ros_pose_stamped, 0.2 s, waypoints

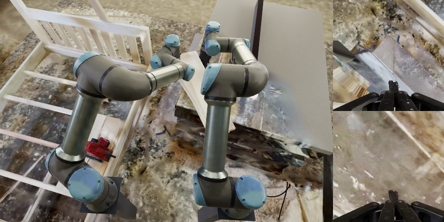R 780 -194 17, -9 6 -99, -89 -45 6, 0. L 692 -22 19, 3 -8 -100, 89 45 -1, 1. Camera -153 -3 987, 53 2 -85, 4 -100 0
right_pose: {position: {x: 0.7797, y: -0.1935, z: 0.0173}, orientation: {x: -0.850, y: 0.524, z: 0.056, w: 0.001}}
right_gripper: {position: 0.0000}
left_pose: {position: {x: 0.6919, y: -0.0224, z: 0.0186}, orientation: {x: 0.523, y: 0.851, z: -0.026, w: 0.036}}
left_gripper: {position: 0.0006}

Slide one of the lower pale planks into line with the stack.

right_pose: {position: {x: 0.7744, y: -0.1818, z: 0.0203}, orientation: {x: -0.851, y: 0.522, z: 0.054, w: -0.001}}
left_pose: {position: {x: 0.6919, y: -0.0219, z: 0.0185}, orientation: {x: 0.522, y: 0.852, z: -0.025, w: 0.036}}
left_gripper: {position: 0.0002}
